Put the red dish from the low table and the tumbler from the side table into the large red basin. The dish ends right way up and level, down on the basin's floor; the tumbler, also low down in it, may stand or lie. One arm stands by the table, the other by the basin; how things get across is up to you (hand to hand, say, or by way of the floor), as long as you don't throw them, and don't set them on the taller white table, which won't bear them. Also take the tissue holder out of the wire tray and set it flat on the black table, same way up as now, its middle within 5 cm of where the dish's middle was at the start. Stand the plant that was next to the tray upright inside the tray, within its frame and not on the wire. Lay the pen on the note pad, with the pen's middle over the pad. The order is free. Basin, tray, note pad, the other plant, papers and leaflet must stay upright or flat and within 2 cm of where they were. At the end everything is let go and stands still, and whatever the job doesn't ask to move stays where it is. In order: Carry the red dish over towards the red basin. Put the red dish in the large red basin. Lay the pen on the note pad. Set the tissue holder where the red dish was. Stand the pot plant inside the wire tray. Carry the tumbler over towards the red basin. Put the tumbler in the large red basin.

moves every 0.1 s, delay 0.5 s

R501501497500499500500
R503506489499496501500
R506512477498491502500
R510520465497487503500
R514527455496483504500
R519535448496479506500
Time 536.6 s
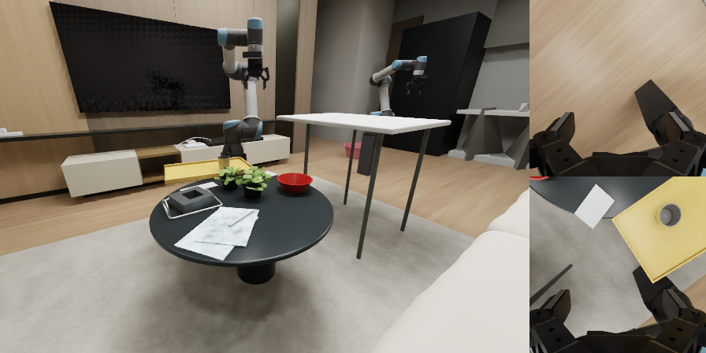C520 R487487556499600500401499516085 L845490788499600503401498512085

R525542444495476507500
R530550443495473508500
R535556444494472508500
R539561448494471509500
R543565453494470510500
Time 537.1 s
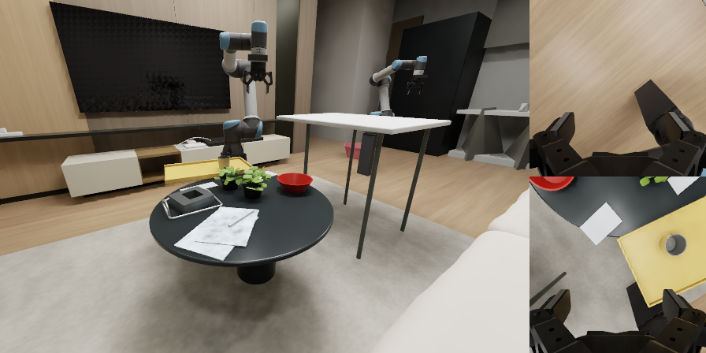C520 R491495541495600494400495498085 L845490788499600503401498512085

R545568460494470510500
R546570467494470511500
R545570475494472511500
R543569483495473511500
R540565491495475511500
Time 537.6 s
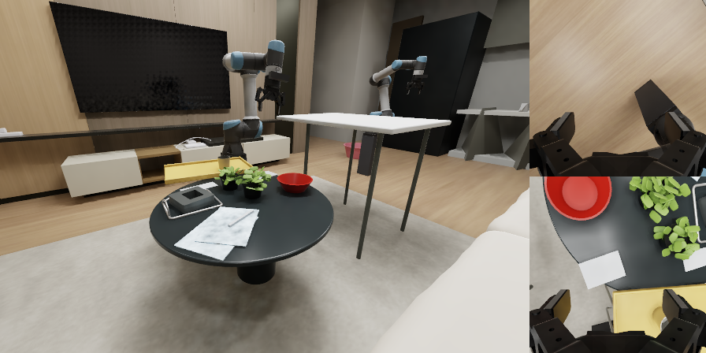C520 R506517515488597480411481458085 L845490788499600503401498512085

R536560497495477510500
R531554502495480510500
R525547505496483508500
R519539506497486507500
R513529506498489506500
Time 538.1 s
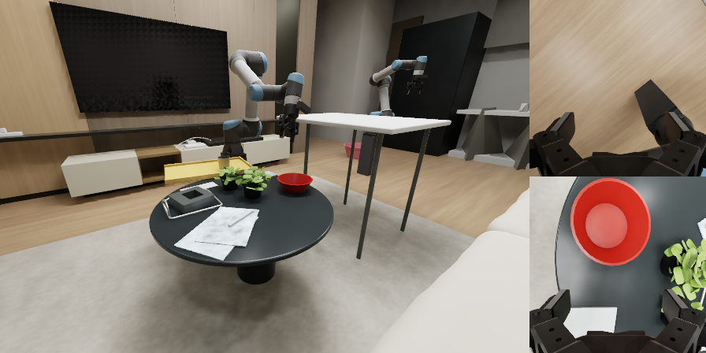C520 R527548502485592464442463427085 L845490788499600503401498512085

R507519505500493504500
R503510504500497502500
R500505503
R499504502
R499504502
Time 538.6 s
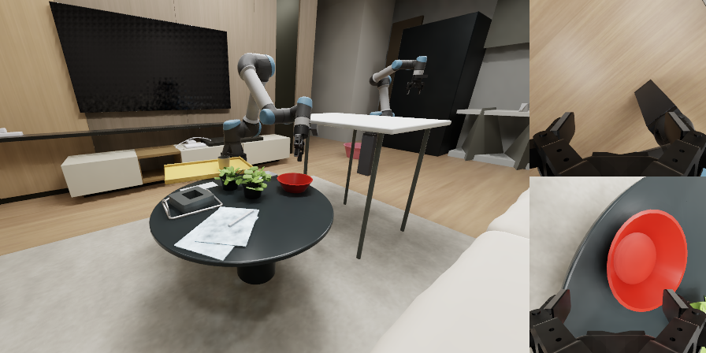C520 R540568502486587453470451418085 L845490788499600503401498512085

R499503502
R499502502
R499501501
hold
hold
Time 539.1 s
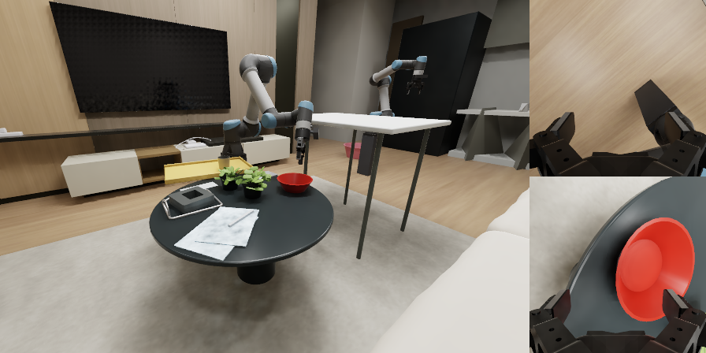C520 R541571502486586452475450417085 L845490788499600503401498512085

hold
R497515490
R492542471
R488553465
R492534477
R497510493
R501499498
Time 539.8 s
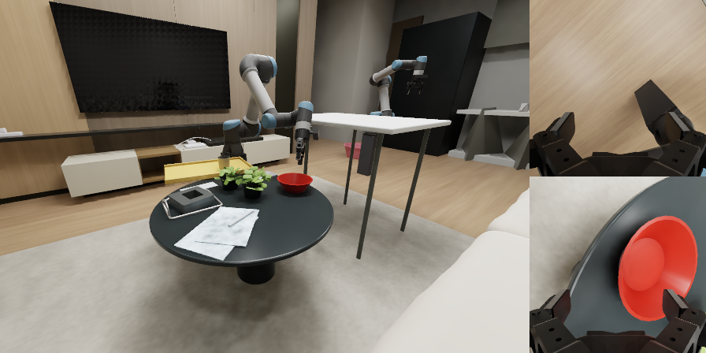C520 R541572502486587452475450417085 L845490788499600503401498512085

R501499498
hold
hold
hold
R500500499500500500460
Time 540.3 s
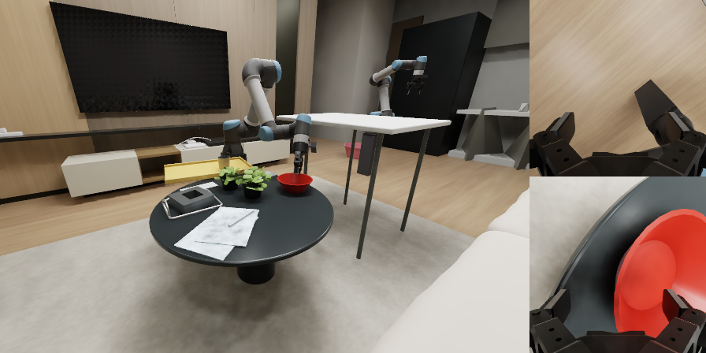C520 R538586494486587452475450417085 L845490788499600503401498512085

R500500500500500500460
R499500500500500500460
R499500500500500500460
R500500500500500500460
R500500500500500500460
R500500500500500500475
R500500501500500500490
R500500501501500500493
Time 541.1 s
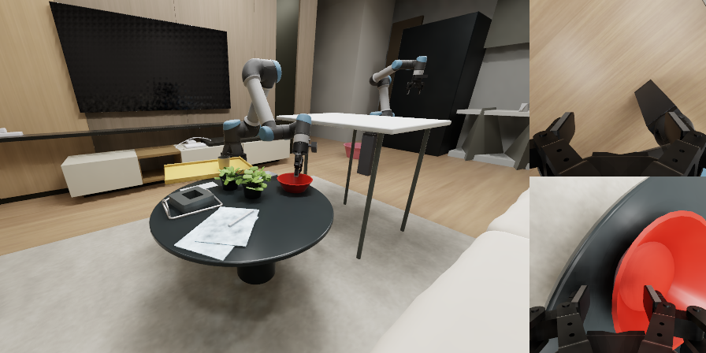C520 R538586493486587452475450417046 L845490788499600503401498512085

R500500501501500500493
R500501501500500500493
hold
hold
hold
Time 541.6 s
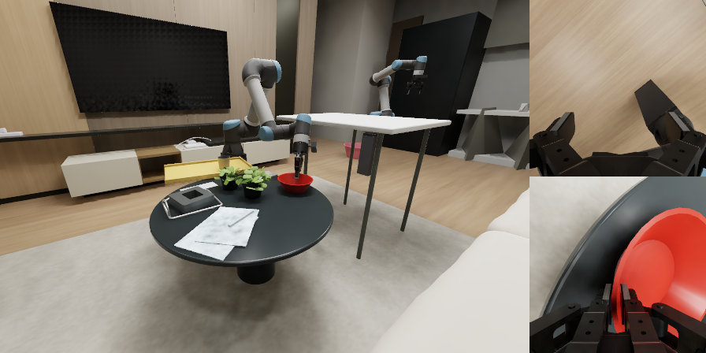C520 R538586493486587452475450417008 L845490788499600503401498512085

hold
R500494500
R500488500
R500483500
R501481499
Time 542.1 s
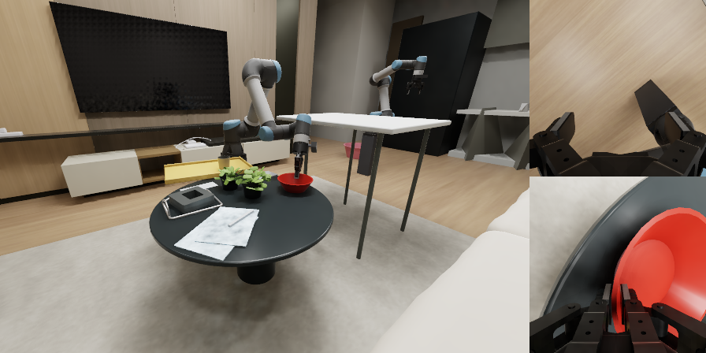C520 R538586493486587452475450417008 L845490788499600503401498512085

R501486499
R501491498
R501496498
R501495498
R501495498
R501496498
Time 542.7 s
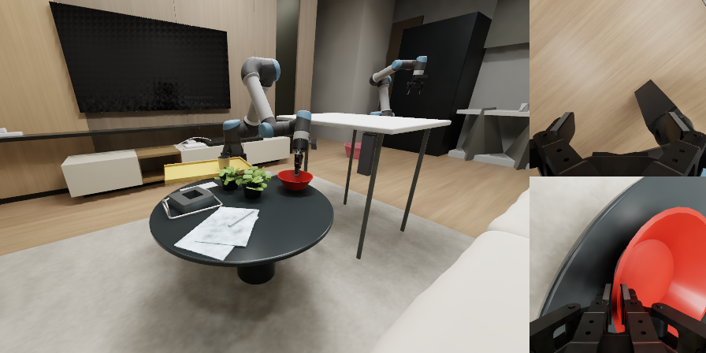C520 R538582494485587453475451417007 L845490788499600503401498512085

R501498499
hold
hold
hold
R505490503500498500493
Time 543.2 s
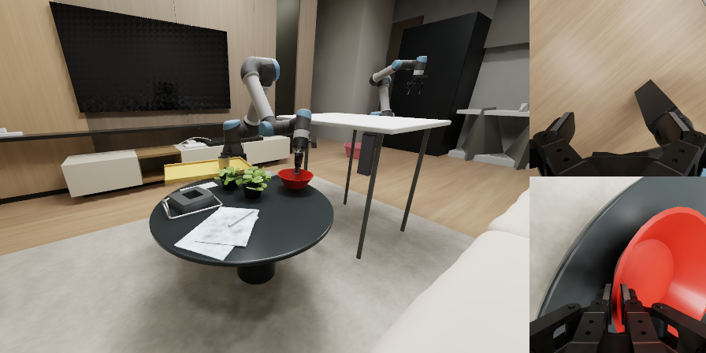C520 R538580494486587452475450417007 L845490788499600503401498512085

R518465513501493500493
R535429529501486500493
R546397549501480500493
R546376569501476500493
R527417550501484500493
R519416559500483500493
R512411571500481500493
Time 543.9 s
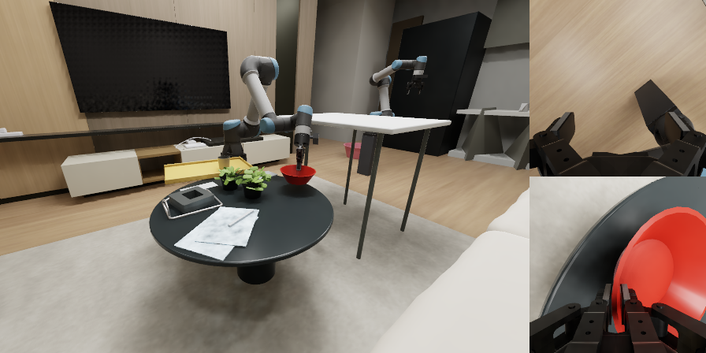C520 R542573496488587452479451416007 L845490788499600503401498512085

R510422563500483500493
R501436558501486500493
R496446554501487500493
R494445554500487499493
R496477525500494500493
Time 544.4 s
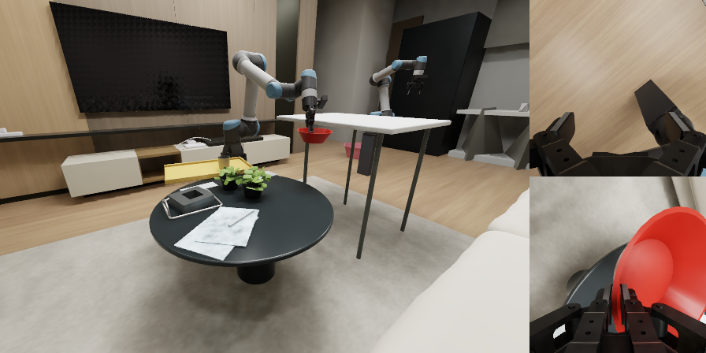C520 R557529522502587451505451413007 L845490788499600503401498512085

R499496506
R501502501
R501502500
R501502500
R500502500
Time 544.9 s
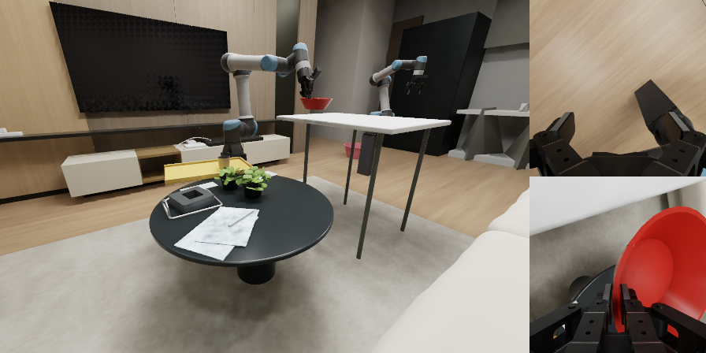C520 R556500547514587453524451416007 L845490788499600503401498512085

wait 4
R506500503500499500493
R520498512500495500493
R542495526500489500493
R564493544500482500493
R582492564500477500493
R593493587500472500493
R599494610500469500493
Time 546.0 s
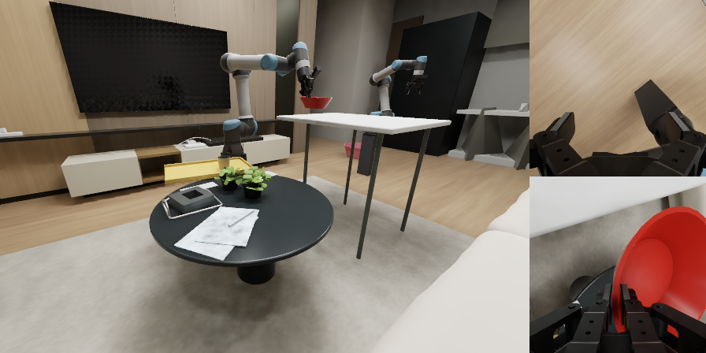C520 R558499549514588454525452416007 L845490788499600503401498512085

R598497634500466499493
R561499593500478500493
R555502607500477500493
R553504634500473500493
R546504619500476499493
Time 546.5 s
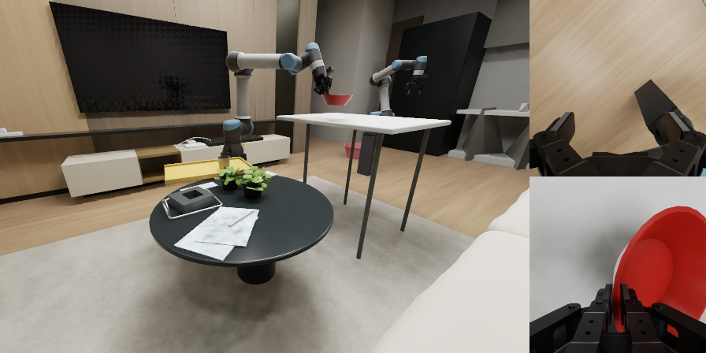C520 R591496576528587461551452429007 L845490788499600503401498512085

R531506626500476500493
R522508648500473500493
R518508631500476500493
R503510628500478499493
R491512639500476499493
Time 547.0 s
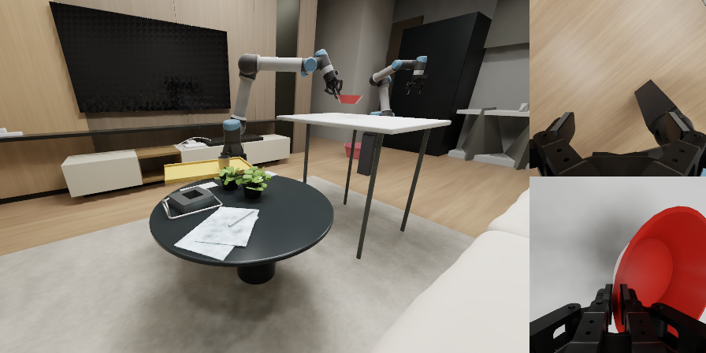C520 R622496632543587477576451457007 L845490788499600503401498512085

R491511623500480499493
R482511609500482500493
R474512609500482500493
R463515632500477500493
R467513597500483500493
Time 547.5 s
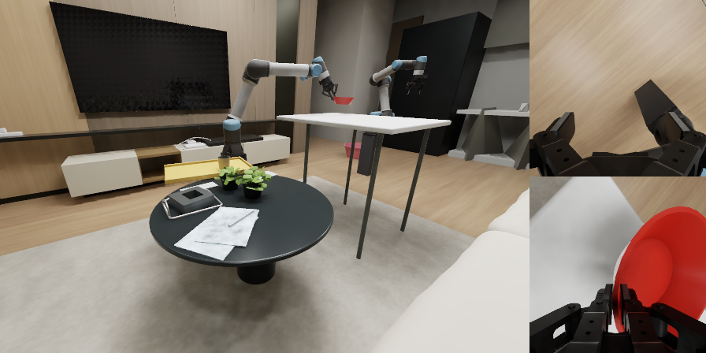C520 R629499689549587493586451487007 L845490788499600503401498512085

R477508559500490500493
R489504525500496500493
R497502506
hold
hold
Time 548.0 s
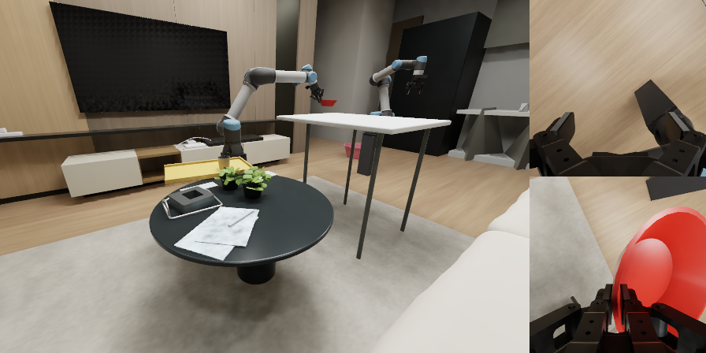C520 R619505745549587510585450516007 L845490788499600503401498512085

hold
R503507503
R508525510
R516553521500498500493
R521583530500497500493
R522611537500496500493
R518634539500495500493
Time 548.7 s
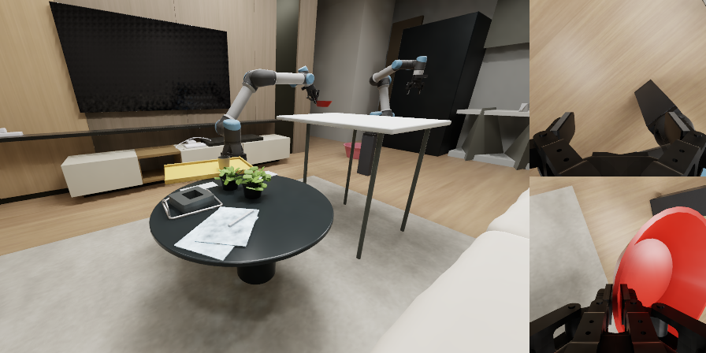C520 R614506755548587513584450521007 L845490788499600503401498512085

R511654539500494500493
R503604524500496500493
R495612521500496500493
R485632518500496500493
R486616515500496500493
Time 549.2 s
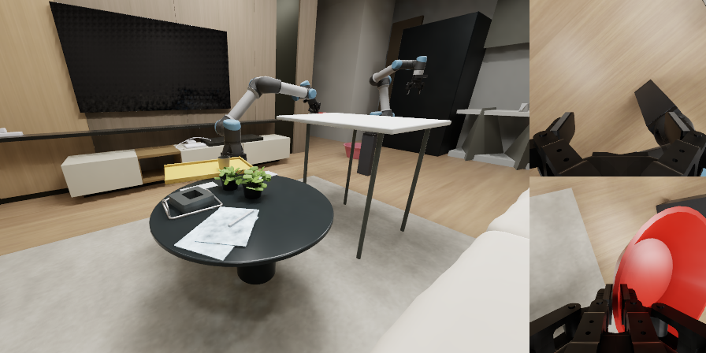C520 R622539767548586515583450524007 L845490788499600503401498512085

R477615509500496500493
R466629504500495500493
R469614503499496500493
R463605497499496500493
R454611491500496500493
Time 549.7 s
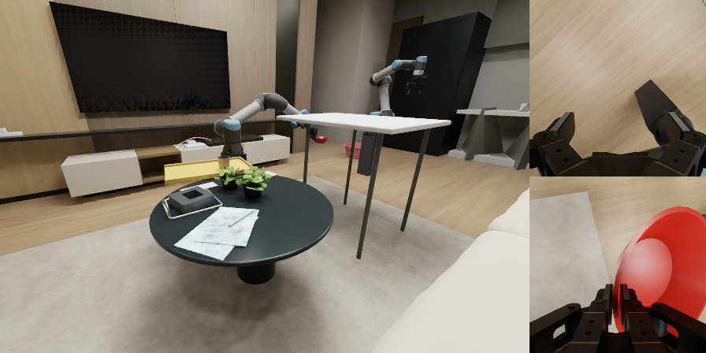C520 R623592778547586518581449529007 L845490788499600503401498512085

R459596491500496501493
R458583488500497500493
R455580484500497500493
R444595478500496500493
R456568482500497500493
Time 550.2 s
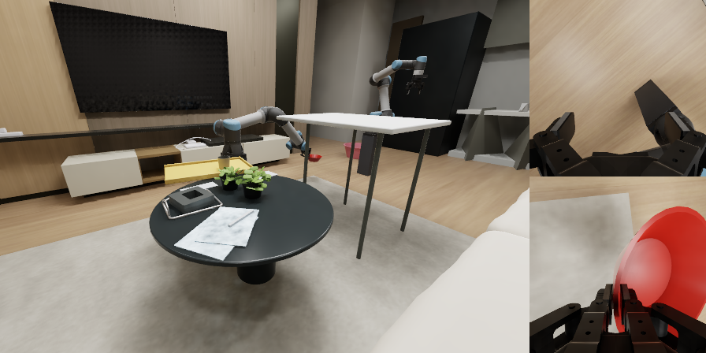C520 R609647780547586521579449535007 L845490788499600503401498512085

R471542488
R486519495
R496505498
hold
hold
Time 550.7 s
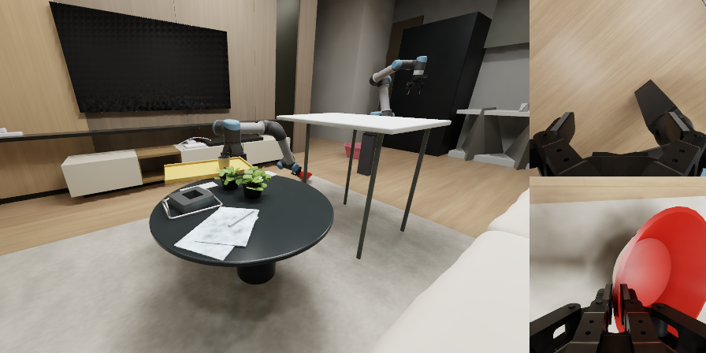C520 R587689772545586524577449539007 L845490788499600503401498512085

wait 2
R499500500500500500520
R499499500500500500520
R497494498500500500520
R495488497500500500508
R494483497
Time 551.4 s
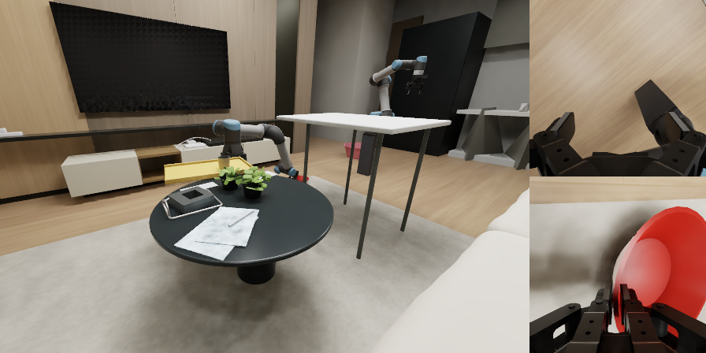C520 R582696770545586524576449539007 L845490788499600503401498512085

R494482498
R496485499
R499490501
R501494502
R502495502
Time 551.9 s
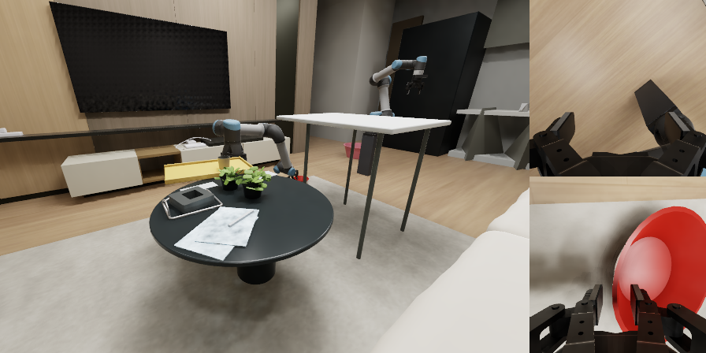C520 R581695769545586524577449540027 L845490788499600503401498512085

R502496502
R502496502
R502496502
R501497501
R501498501
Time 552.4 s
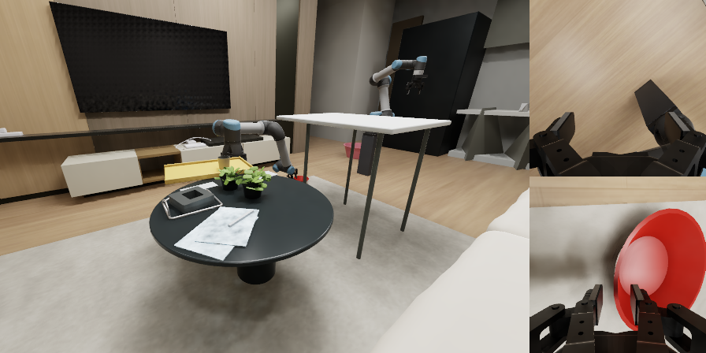C520 R578691768545586524577449540027 L845490788499600503401498512085

hold
hold
hold
R504494502
R514479506
R528456512499501500500
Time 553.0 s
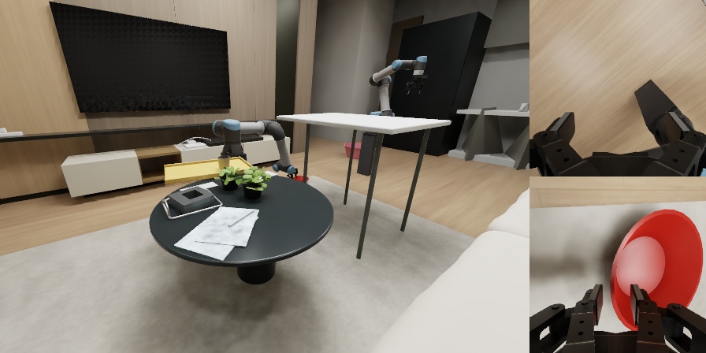C520 R579691768545586524576449539027 L845490788499600503401498512085

R542431516
R552408517498502500500
R558387514498503500500
R558368510498503500500
R554353503498503500500
R533403500
R527397494499502500500
